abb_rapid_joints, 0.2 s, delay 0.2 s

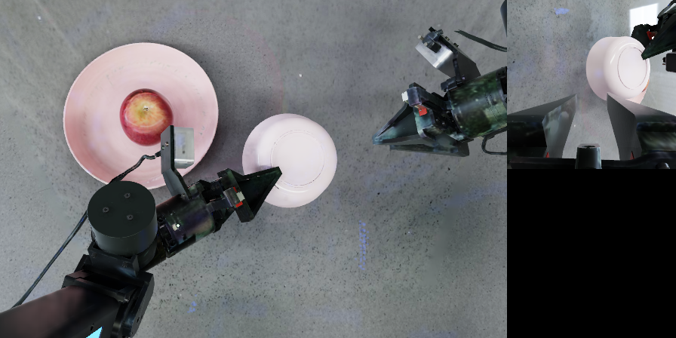R joints -4 120 92 -68 -42 -2, 379 -161 173, -6 68 -73, 12 73 67, 33. L joints -23 117 37 58 38 -60, 357 -10 136, 44 -84 -32, 9 39 -92, 56. Camera 240 12 719, 22 -2 -98, -10 -100 0
T_ROB_R: MoveAbsJ [-4.3,119.9,91.6,-67.7,-41.6,-1.7], vmax, fine, tool0;
T_ROB_R: g_MoveTo 32.9;
T_ROB_L: MoveAbsJ [-22.9,117.0,37.5,57.6,37.9,-59.8], vmax, fine, tool0;
T_ROB_L: g_MoveTo 55.6;

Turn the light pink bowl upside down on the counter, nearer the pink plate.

T_ROB_R: g_MoveTo 33.6;
T_ROB_L: MoveAbsJ [-31.2,122.1,39.5,51.7,24.6,-72.9], vmax, fine, tool0;
T_ROB_L: g_MoveTo 15.0;
